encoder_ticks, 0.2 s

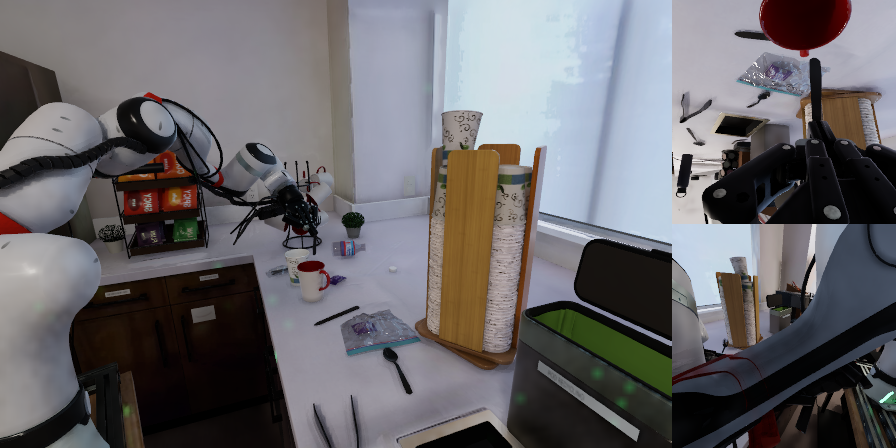R joints 56 47 -29 -71 -24 94 120, 627 254 219, 13 -73 -68, 99 14 3, 6. Camera 143 -574 512, 54 79 -27, 82 -58 -4
2686,2583,1720,1243,1777,3114,3408,6

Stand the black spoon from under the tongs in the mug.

2688,2567,1730,1197,1779,3148,3400,0
